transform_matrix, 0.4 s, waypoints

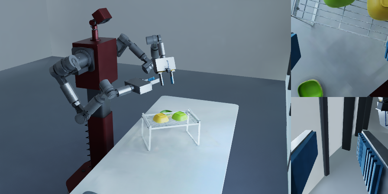R 439 -112 445, 52 85 9, -85 52 -2, 35. L 447 134 356, 27 -24 -93, -67 -75 0, 72. Camera 949 -1678 939, -32 88 -34, 94 34 0
right matrix: 0.063 -0.851 0.521 0.439 0.072 0.525 0.848 -0.112 -0.995 -0.016 0.094 0.445; gripper: 0.035
left matrix: 0.694 -0.666 0.274 0.447 -0.620 -0.746 -0.243 0.134 0.366 -0.001 -0.931 0.356; gripper: 0.072

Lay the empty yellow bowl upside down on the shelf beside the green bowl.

done
